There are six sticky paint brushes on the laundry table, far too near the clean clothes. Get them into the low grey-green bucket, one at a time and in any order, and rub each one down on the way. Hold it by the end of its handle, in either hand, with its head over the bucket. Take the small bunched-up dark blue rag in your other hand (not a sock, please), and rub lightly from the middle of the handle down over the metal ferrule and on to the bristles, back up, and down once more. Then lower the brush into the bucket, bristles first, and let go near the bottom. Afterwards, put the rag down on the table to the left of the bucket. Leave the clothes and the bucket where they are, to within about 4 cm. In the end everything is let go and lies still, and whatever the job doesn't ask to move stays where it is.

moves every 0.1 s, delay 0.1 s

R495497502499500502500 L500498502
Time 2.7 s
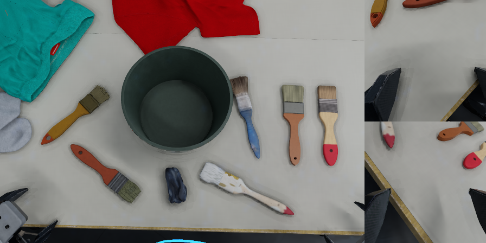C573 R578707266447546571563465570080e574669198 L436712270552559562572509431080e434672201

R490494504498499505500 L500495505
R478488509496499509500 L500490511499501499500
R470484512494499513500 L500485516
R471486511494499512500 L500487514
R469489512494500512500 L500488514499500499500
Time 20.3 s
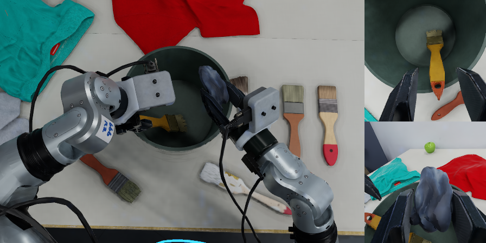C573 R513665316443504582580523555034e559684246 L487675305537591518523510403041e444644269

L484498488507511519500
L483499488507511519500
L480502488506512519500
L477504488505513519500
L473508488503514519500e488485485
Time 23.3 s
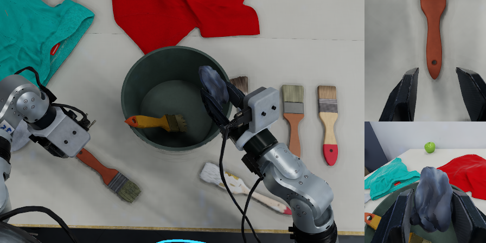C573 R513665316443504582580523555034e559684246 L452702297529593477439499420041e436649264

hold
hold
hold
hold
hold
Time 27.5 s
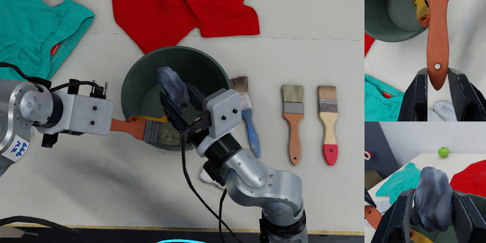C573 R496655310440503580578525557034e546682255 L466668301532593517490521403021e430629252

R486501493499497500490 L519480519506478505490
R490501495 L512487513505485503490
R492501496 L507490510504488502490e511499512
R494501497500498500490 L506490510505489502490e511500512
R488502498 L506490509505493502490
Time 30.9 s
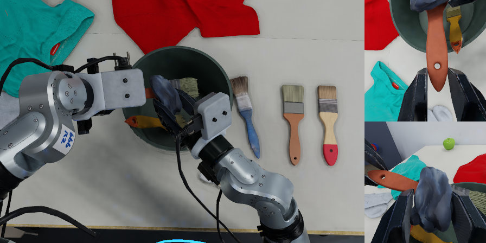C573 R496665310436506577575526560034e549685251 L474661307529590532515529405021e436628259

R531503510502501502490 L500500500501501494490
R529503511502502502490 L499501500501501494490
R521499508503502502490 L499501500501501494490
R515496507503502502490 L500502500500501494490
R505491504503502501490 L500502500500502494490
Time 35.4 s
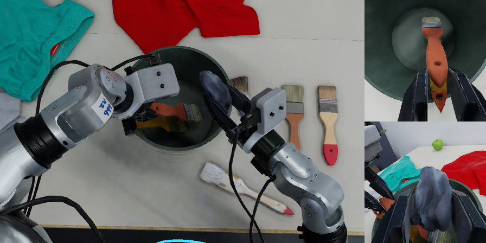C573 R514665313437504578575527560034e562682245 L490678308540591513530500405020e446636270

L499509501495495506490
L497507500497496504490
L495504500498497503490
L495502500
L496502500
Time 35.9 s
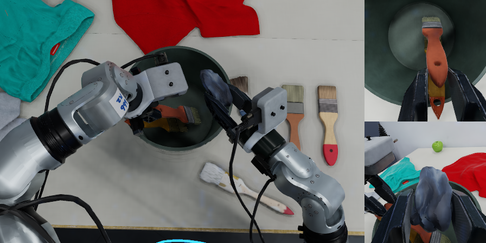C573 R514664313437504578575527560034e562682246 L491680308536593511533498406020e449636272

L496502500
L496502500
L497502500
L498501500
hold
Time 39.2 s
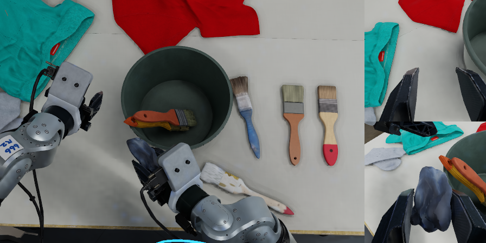C573 R485679288435533568575519563033e544687248 L460679317524562575592511462041e426650249

R478525496501506493490 L477501490512483493500
R478526498501507493490 L477501490512482493500
R479529502501508493490 L475501490512481493500e496511473
R478531504502508493490 L474501490513481494500e498516475
R480534509503509494490 L472500491513482497500
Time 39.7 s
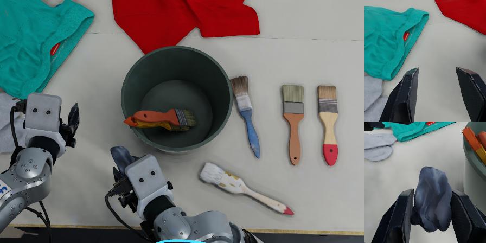C573 R477690288446540574583510555033e536690244 L448685311505551586599504491041e421652236

R482532511503509495490 L474499491512484499500
R486525509503508497490 L480500493509487499500
R488520508503506498490 L485501494506490499500
R490516507502505499490 L488503494504492499500
R491513506502504499490 L490505493503494500500
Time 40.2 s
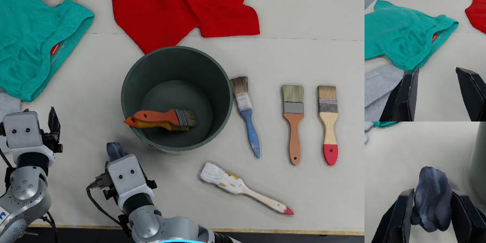C573 R473704293460542581590502543033e532690242 L438686309487539591599501513041e421658229

R491509505502503499490 L491504494502495500500
R491506503503502500490 L492504494501495500500
R491503502503501500490 L493505494500496500500
R492500501 L496504495
R492500500502500501490 L496504495500498500500
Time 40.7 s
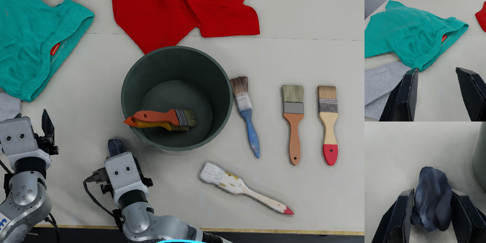C573 R472710296466543584593500538033e530690242 L435687307481536591598500520041e422660228

R492499501 L496504495500497500500
R491500501502500501490 L495505495500497500500
R492501500 L496505495
R493500499 L497505496
R494500497 L499505496
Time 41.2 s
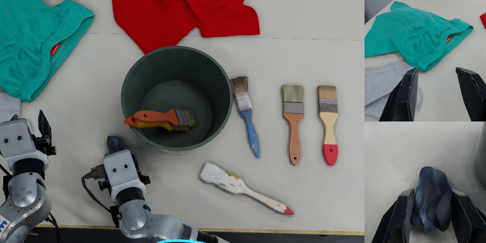C573 R471711298468541585594500535033e528689242 L434687307478534591597500523041e422661227

R495500496 L500504496
R495500496 L501504496
R495500496 L501504496
R495500496 L501502497
R496500496 L501501498
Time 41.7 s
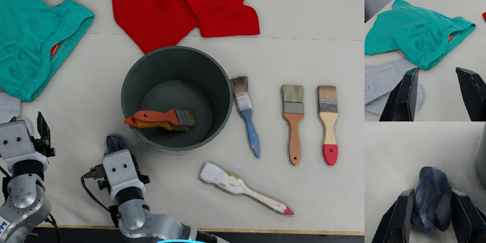C573 R471711298468541585594500535033e528689242 L433688306478535591597500524041e422661226

R497500497
R497499497
R498500498
hold
hold
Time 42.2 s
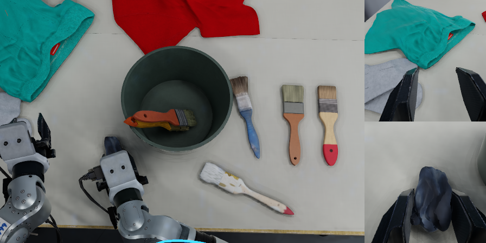C573 R470711297467541585593500537033e527689242 L433689306478536591597500524041e422661226

hold
R500500500500501500529
R500500500500501500529
R501499501501501500523
R500496502502501501505
R500496502
R500497502
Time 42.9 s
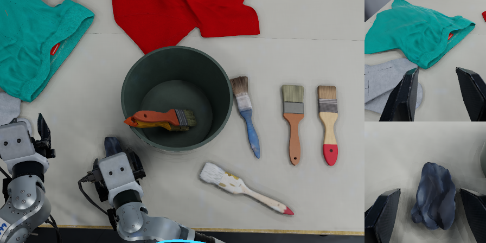C573 R469712297467541585593499537061e527689242 L433689306478536591597500524041e422661226

R500498501
R502495497499500501500 L502500500501499500500
R504492493497500502500 L504501499
R511486484492499505500 L510502498502501500500
R519482479489499507500 L514503496503502500500
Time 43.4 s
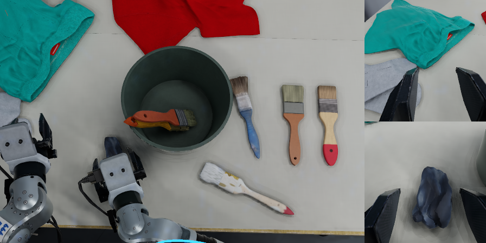C573 R470709295466541585593501536061e528690241 L434689306478535591597500524041e422662226

R516483482491499506500 L512502497503502500500
R520485485491499506500 L513503497502502500500
R529489486490500505500 L516505496502502500500
R535488485489500506500 L519506495502502500500
R536491489490500505482 L519506496502502500521
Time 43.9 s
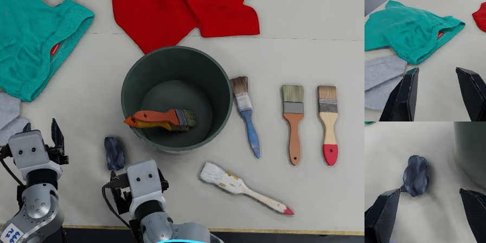C573 R480703288463550579593515534061e534692236 L440690304481532593598498521041e423665225

R538495494492501504482 L519506496502502500521
R540499496492501503490 L519506496502502500511
R527500497495500502500 L514504497
R526502500496500501500 L513504497
R532505502496501500500 L515505497
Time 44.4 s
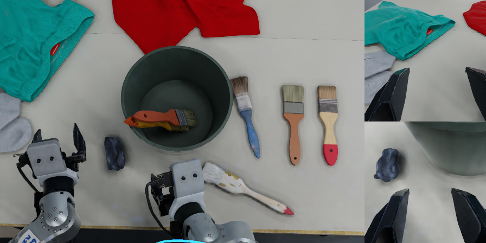C573 R496700285463555575593524529043e543693232 L446692302482529594598498519061e426670225

R539507503496502500500 L518507496500502500500
R526504501497501501500 L514505497
R526504503498502500500 L513505496
R531505505498503499500 L515505497
R540508508498504497500 L517506496
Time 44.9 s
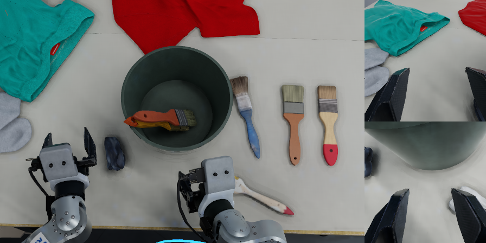C573 R510702287466558574594524524043e552692229 L451694301483529594598498519061e428673226

R527504505 L513504497
R528504506499503498500 L513504497
R533506507499504498500 L515504497
R542508509500505496500 L518505496499501499500
R531505507500504497500 L514504496
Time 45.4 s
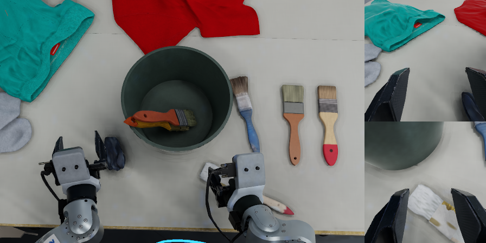C573 R524704289472560575596521519043e561689226 L456696300483529594598498519061e430677226

R532503509501505496500 L514504496498501500500
R536503509502506495500 L516504496
R545505511503507493500 L519504496
R533502509502506495500 L515503496
R535499510503507494500 L515503496498501500500
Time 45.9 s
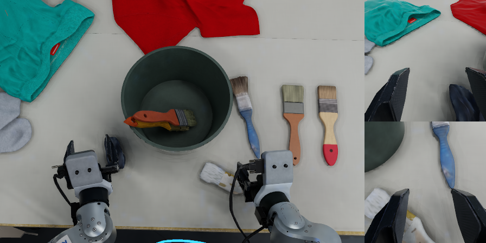C573 R538706292481559578598514513043e566686222 L460698298482530594598498520061e433680228

R536498509504507494500 L517502495
R540497509504508493500 L518503495498501499500
R536497508504507494500 L516503495
R531496507504506494500 L514502496498501500500
R527496505504506495500 L513501496
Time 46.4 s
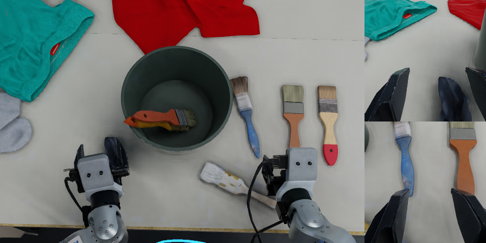C573 R550705295492556582600506505043e570683220 L465699297481532593598499521061e436683229

R522495504503505495500 L512501497e511509498
R519496503502504496500e508492497 L511501497e511509496
R517496502502504496500e508492497 L509500498499501500500
R516497502502504497500 L509499498
R514498501501503498500 L510500497
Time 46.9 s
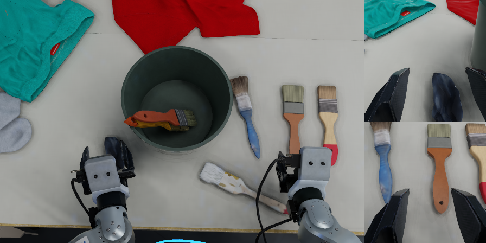C573 R557704296499553585600501500043e572681218 L467699296480534592598500521061e440686228

R515498502501503497500 L510500497
R515497502501503497500 L510499498
R512498501501503497500 L509499498e508505497
R510499500 L508499498e507505497
R508499500 L506499499
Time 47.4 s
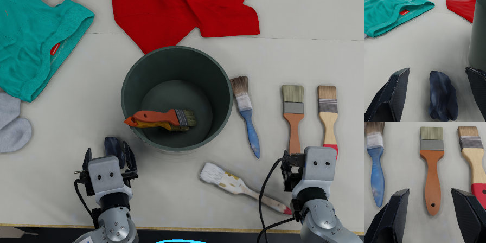C573 R560703297502551586600499498043e572681218 L468699296479534592598500522061e441687228

R507499500 L506499499
R507499500 L506500499
R506499500 L506500499
R506499500 L504500499
R504500499 L502500500
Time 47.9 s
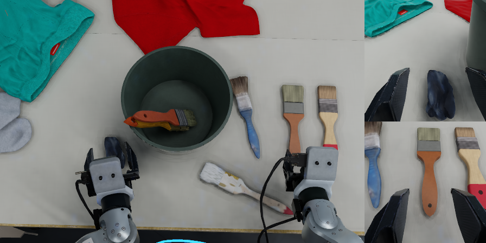C573 R561703297503551586600498497043e572681217 L469699295481534592598500521061e442687227

R502500499 L501500500
hold
hold
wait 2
R499508502 L501508499499499499500
R499516504500499500500 L502516499499498499500
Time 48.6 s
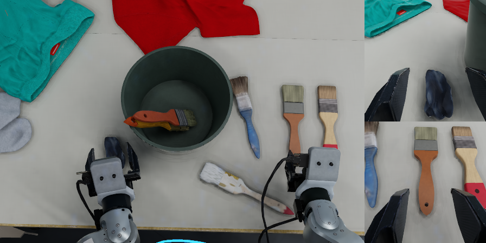C573 R561703297504551586600498497043e572680217 L470699295481534592598499520061e442688227

R498522505 L501523498498497500500
R498524504 L501525498
R498522502 L500521498
R499518500 L499518498
R498513499 L499512499e505502493
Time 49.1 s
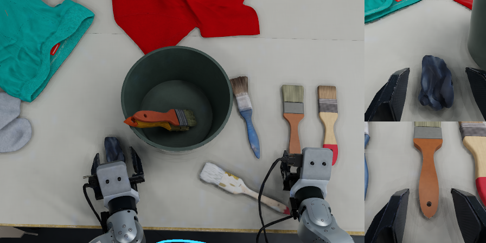C573 R561711298504551586600498497043e571682217 L470707295479535591597499523061e445689225

R498508500 L500509499e505502494
R498505500499499501460 L499505499500499500460
R498503499499499501460 L498503499500499501460
R498501500500500501472 L498502499499499500460
R499501500500500500479 L499502499499500500466
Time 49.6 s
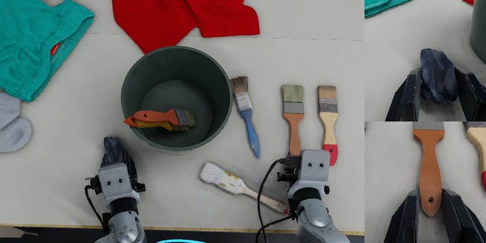C573 R561714298503552585600498497021e570683216 L471710295479535591597499523034e446690224

R499501500500500500479 L499502499499500500468
R498501499500500500479 L499502499499500500468
L499502499499500500468
R498497500500498500490 L500498496501500499490
R497494501 L501494493503501498490
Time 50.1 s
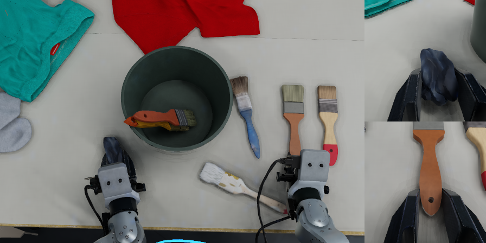C573 R561714298504552586600498497021e570682217 L470710295479535591597499523032e446689223

R496484503501494499490 L503483487508503496490
R495474505503492498490 L506473484513505494490
R493464507504489496490 L509462483518507492490
R490461508504487496490 L512456483520508491490
R488460509504486496490 L515454486522509490490
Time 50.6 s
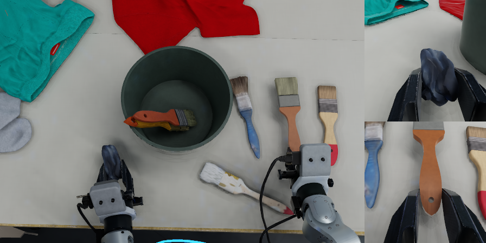C573 R559706300495550586599494509021e574679219 L471702288487524596598489517032e442687217

R487461508504485496490 L518454489522509490490
R485461508503483495490 L521455495521510492490
R484461508503482493490 L524456500520511493490
R482463508503481493490 L527459507518512495490
R481467507502480493490 L528462512516512496490
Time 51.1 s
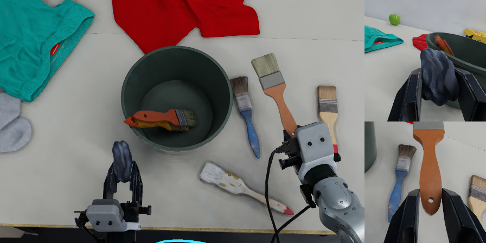C573 R552688305477547585593484534021e580670228 L479684286502496600596474496032e441685215

R481471507501480493490 L529466518513512498490e511511524
R481475506500481492490 L529471522509512500490e512511528
R482479505500482492490 L527476525504511501490
R484481504499483491490 L526479525502511502490
R490488503499489494490 L519487517500508502490
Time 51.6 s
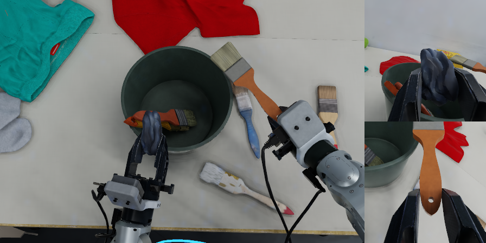C573 R542675308455550574574474562021e583658238 L492669295520478596593473475032e446689228

R490488502499489494490 L518487518497508503490
R487486502499486493490 L521484521496509504490
R492485504500489494490 L516486516497507502490
R491487502499489494490 L515488514494508503490
R487484500499486493490 L517483516491509505490
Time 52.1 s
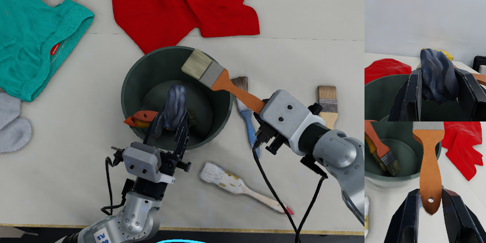C573 R534670308445557561555470578021e581650245 L501663303532482593590476464032e450688242

R484479500499484492490 L519477515489510506490
R486482499498485493490 L517481510487510506490
R487484498497486494490 L512483505486509506490
R488484497498487495490 L510483502486509506490
R491485498499491496490 L506488500487506505490
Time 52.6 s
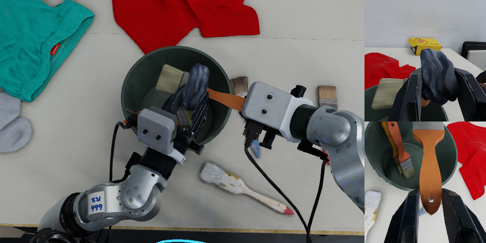C573 R526663306437565543530469590021e578643252 L508652308546499589586478455031e455681258

R494487500499494497490 L504491499489505504490
R498490502500497499490 L506500499493502502490
R501493504 L509505500497501500490
R501493504 L509507501
R501493504503501501490 L504503503
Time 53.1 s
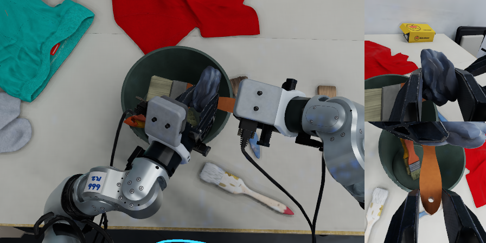C573 R524661304437569535520471593021e575640255 L511652306552512585584476452031e458675265

R501493504502501501490 L504502504
R501493504503501501490 L504503504
R501493504502501501490 L505504504
R500495502 L503502504
R501496502 L503502504
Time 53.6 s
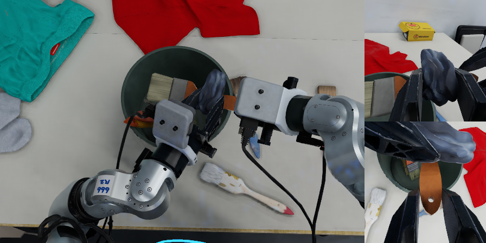C573 R524660305437568537521470593021e575640255 L514654306551511585585476452030e459677263

R500498500 L504502504
L503501504
L501500503
L500500502
L500500502
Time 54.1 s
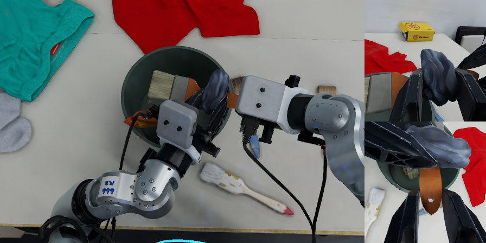C573 R525659306437568537522469593021e575640255 L515655307551511585585476452030e460678263

L500500502
L500500502
L500500502
L500500502
hold
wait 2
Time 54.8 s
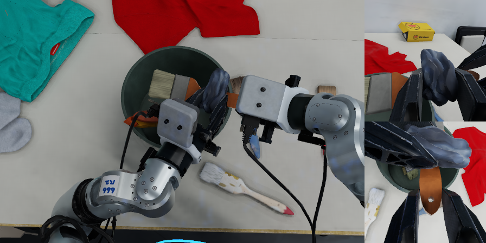C573 R525659306437568538522469593021e575640255 L515655307551511585585476453030e460678263

hold
R499499500501500501490 L496501501
R499499500501499502490 L492501502
R500500500501499503490 L483504505
R500500500500499503490 L477508506
R500500500501500503490 L472510507
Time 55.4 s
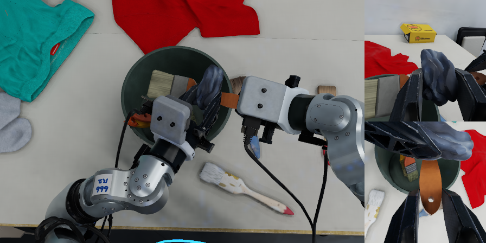C573 R524659305435566537521469593021e576640254 L511655309551510586585476453030e457678262

R500499501501500503490 L469510507
R501500501501500503490 L468511508
R501501501500500503490 L468511509
R502502501500500503490 L471510510
R502503501 L474508510
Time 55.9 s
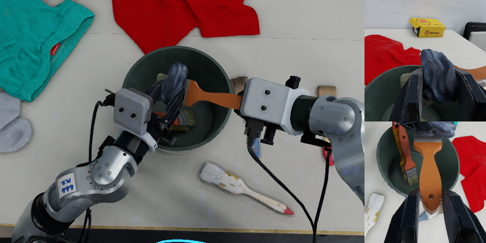C573 R524658305432563537521468593021e576641253 L498663313551513585585476453030e445679254

R502503501500501502490 L483504507
R502503501500501503490 L488501505
R502504501 L498497501
R501503501500500502490 L504494498
R501503501499500502490 L514491494
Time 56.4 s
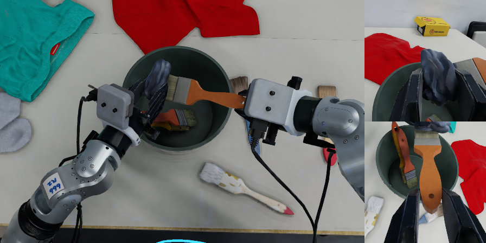C573 R524658306429560538522468592021e577643252 L492666316550512586585476453030e442679251

R501503500499499503490 L523488491
R501503500499499503490 L532486487
R501502500500499503490 L534487486
R501502500 L536486485
R501502500500500503490 L536487485
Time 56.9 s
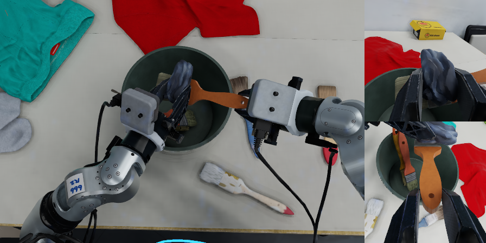C573 R524659306426557537521468592021e578644252 L503661312549511586586476454030e449680256

L532488486
R501501500500500503490 L528490487
R500501500500499503490 L519493490
R500501500500499503490 L513496493
R500501500500499503490 L503500497
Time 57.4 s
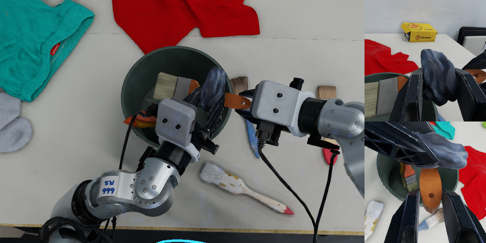C573 R524659306424554537522468592021e578645251 L514656308549511586586476454030e459678262

R500501500500499503490 L497501499
R500501500500499503490 L487505503
R499500500501499503490 L479508505
R499499499501499503490 L473512508
R499498500501499504490 L471513509
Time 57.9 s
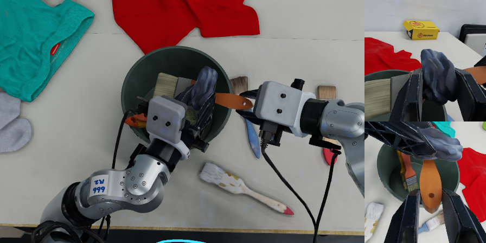C573 R524660306422552536523469593021e579646250 L509659309550512586585476453030e455679260

R499498500501498504490 L468515511
R500499500501499503490 L469515512
R500500500501499503490 L472514511
R500501500500499503490 L476512510
R500502500500499503490 L484506507
